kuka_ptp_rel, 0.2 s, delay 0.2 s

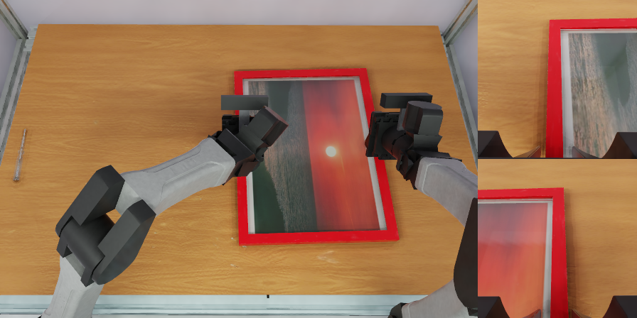R joints -5 100 51 5 -6 -3, 414 -327 29, 72 4 -70, 3 -100 -3, 37. L joints -46 126 92 -24 -30 -37, 400 -15 29, 68 2 -73, 1 -100 -1, 37. Camera 18 5 843, 40 -1 -92, 0 -100 2

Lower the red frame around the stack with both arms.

R: GRIP(37.8)
L: PTP_REL {A1 0.04, A2 0.12, A3 -0.10, A4 0.02, A5 0.07, A6 0.00}
L: GRIP(38.1)
